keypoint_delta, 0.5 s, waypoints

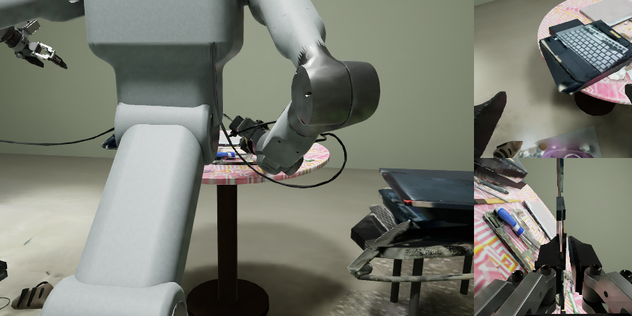R 27 244 1261, -17 3 98, 60 -79 13, 12. L -538 72 1350, 42 57 71, 86 2 -52, 100. Camera 386, 0 25 97, 100 0 0

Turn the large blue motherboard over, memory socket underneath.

R512586484513493502480503496
